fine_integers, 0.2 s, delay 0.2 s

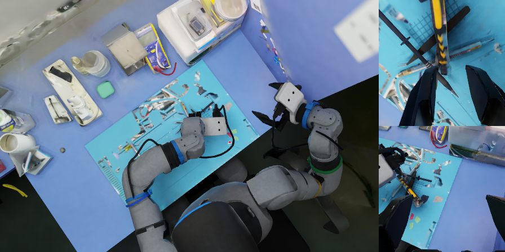R 157 -278 192, 73 32 -60, 36 -93 -5, 82. L 205 -98 65, 0 -11 -99, -84 54 -6, 31. Camera 168 -44 984, 6 -4 -100, -59 -81 0
15747,-27784,19174,-25989,-4566,-12776,8180,20520,-9833,6469,14772,-27066,1546,3147

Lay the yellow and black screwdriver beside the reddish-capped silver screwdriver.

15746,-27781,19182,-25990,-4572,-12778,8180,20644,-11401,6976,16061,-26635,1833,3234
